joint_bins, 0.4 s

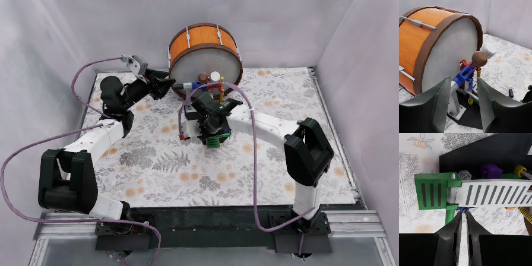R joints 46 111 87 -44 3 -61, 336 -17 98, 31 23 -92, 90 24 36, 5. L joints -7 86 53 43 42 -8, 424 139 301, 65 -75 13, -76 -65 1, 36. Camera -126 23 853, 51 2 -86, 0 -100 -2

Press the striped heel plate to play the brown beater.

137 131 130 109 125 157 14 128 128 128 128 128 128 103
